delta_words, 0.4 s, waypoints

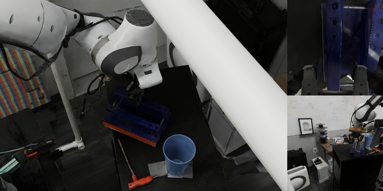R -10 943 638, -1 100 -1, -42 -1 -91, 49. Camera 1035, 0 82 57, 100 0 0

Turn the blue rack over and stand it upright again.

R right 6 down 22 away 2 cw 1 close 5
